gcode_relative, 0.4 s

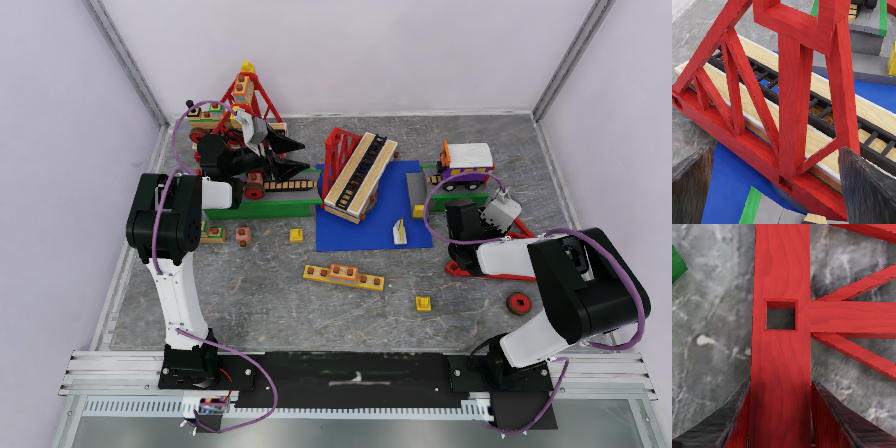R 321 -333 22, 61 -62 -50, -71 -70 0, 28. L 464 114 165, 25 -96 9, -97 -25 0, 60. Camera -110 4 850, 49 3 -87, 1 -100 -3

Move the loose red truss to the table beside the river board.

T1 G91 G1 X0.0 Y0.0 Z0.0 A0.0 B0.0 C0.0 S44.5
T2 G91 G1 X0.0 Y0.0 Z0.0 A0.0 B0.0 C0.0 S60.5
